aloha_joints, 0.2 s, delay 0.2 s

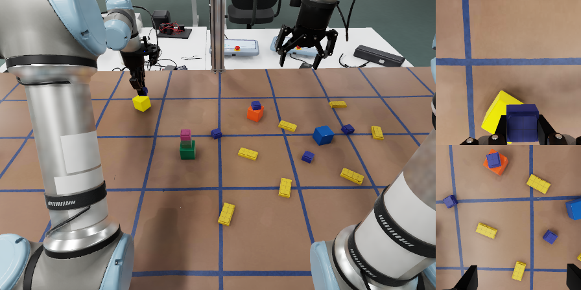R joints 90 -89 92 -92 -85 1, 497 -215 311, -4 9 -100, -2 -100 -9, 88. L joints -85 -125 -79 -65 90 94, 713 303 99, 0 0 -100, -100 -1 0, 31. Camera -138 6 668, 69 0 -72, -1 -100 -1
[-1.485, -2.182, -1.383, -1.132, 1.569, 1.648, 0.36, 1.569, -1.553, 1.603, -1.602, -1.478, 0.017, 1.00]

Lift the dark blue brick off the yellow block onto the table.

[-1.684, -2.032, -1.590, -1.072, 1.572, 1.450, 0.00, 1.569, -1.553, 1.603, -1.602, -1.478, 0.017, 1.00]
